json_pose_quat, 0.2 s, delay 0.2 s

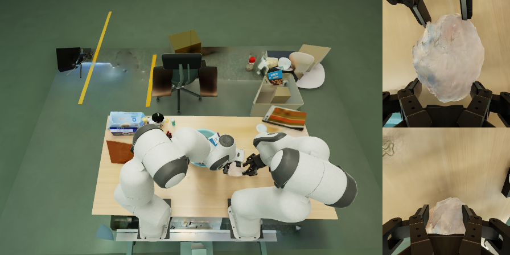R 218 -269 71, -13 55 -82, -94 19 27, 48. L 240 -169 77, -5 -16 -99, -97 24 1, 68. Camera -111 44 1237, 46 0 -89, -1 -100 0
{"right": {"position": [0.218, -0.269, 0.071], "rotation": [0.121, -0.575, 0.762, 0.272], "gripper": 0.048}, "left": {"position": [0.240, -0.169, 0.077], "rotation": [0.070, 0.613, -0.786, 0.047], "gripper": 0.068}}

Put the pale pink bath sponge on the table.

{"right": {"position": [0.218, -0.267, 0.052], "rotation": [0.113, -0.579, 0.758, 0.277]}, "left": {"position": [0.240, -0.181, 0.059], "rotation": [0.068, 0.604, -0.792, 0.055]}}
